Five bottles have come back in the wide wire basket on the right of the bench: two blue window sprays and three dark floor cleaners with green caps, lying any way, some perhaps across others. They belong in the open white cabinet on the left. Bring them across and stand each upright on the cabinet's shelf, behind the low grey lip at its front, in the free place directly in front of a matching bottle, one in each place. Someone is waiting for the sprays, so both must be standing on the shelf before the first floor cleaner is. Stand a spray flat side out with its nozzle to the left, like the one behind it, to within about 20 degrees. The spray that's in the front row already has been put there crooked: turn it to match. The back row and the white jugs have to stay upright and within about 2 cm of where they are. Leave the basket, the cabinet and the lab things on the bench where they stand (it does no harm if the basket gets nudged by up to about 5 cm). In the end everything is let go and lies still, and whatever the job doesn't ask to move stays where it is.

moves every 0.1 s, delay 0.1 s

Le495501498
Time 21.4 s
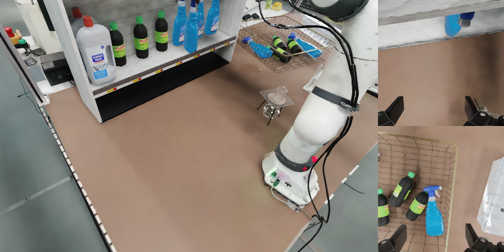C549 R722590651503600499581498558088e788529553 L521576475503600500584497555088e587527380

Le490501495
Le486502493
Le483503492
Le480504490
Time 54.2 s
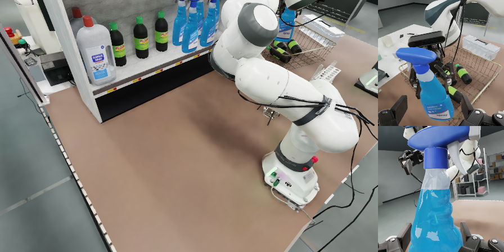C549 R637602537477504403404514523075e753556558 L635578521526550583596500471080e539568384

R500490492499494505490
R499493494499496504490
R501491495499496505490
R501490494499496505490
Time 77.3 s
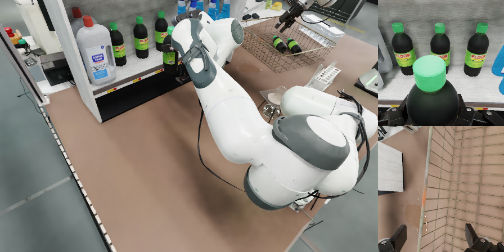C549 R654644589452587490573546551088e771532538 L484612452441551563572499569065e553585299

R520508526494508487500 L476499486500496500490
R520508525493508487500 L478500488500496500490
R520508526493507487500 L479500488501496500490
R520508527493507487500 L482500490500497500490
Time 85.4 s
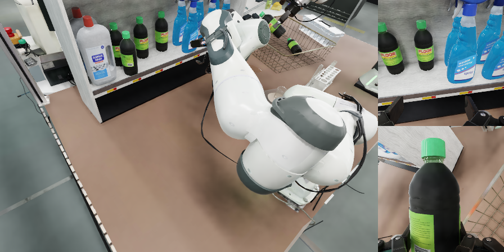C549 R638636574436569465520558579066e769535542 L519612469454550574585500553089e549579305

R477487475503490516490 L530498512499504500500
R478488474503491516490 L530499512499504500500
R478488474503491516490 L530498512499504499500
R479488473504492517490 L530498512499504499500
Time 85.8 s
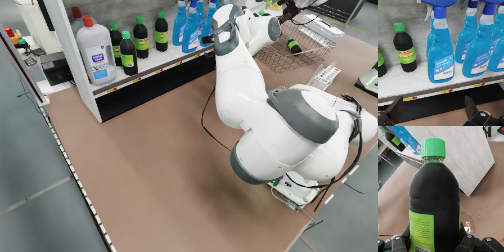C549 R629632562427554458493555583066e766536543 L533610476460550577589499546089e546577310

R479489473504492517490 L530499512499504500500
R479489473504492517490e494507507 L530499512499504500500
R478488473503492517490e492508508 L530498512499504499500
R478488475503492517490 L530498512499504499500e491499516
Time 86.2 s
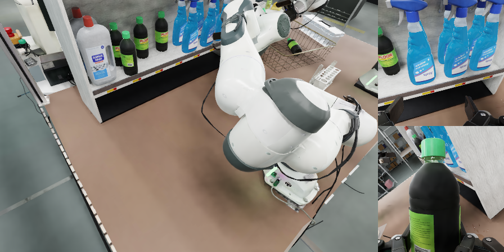C549 R622630551422541452473547584066e763538544 L544608481465549580591500541089e543576315

R479489473503492517490 L530499512499504500500e490499517
R479489472503492517490 L530499513499504500500
R480489475504493516490 L530498513499504500500
R482489477503493515490 L529498513499504500500
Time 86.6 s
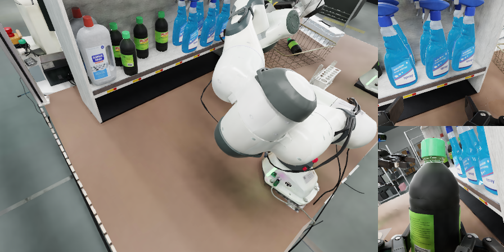C549 R614627540421526445453533582066e759543546 L557606487471549582594500534089e539575322

R482489478503493514490 L529499513499504500500
R483490479503493513490 L529499513499504499500
R484491481502494512490 L529498512499504499500
R486490482502495511490 L529498512499504500500
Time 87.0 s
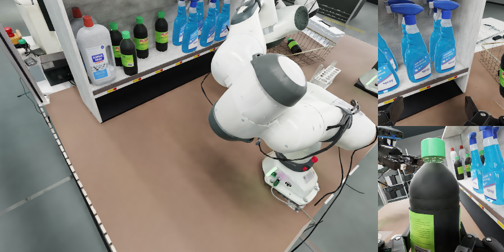C549 R607625529424513437439518577066e753549547 L571604493478549584597499526089e536572332

R488491484502496510490 L529499513499504500500
R489491486501496509490 L529499513499504500500
R489491486501496509490 L528498513499504500500
R490493489501496508490 L526499511499503500500
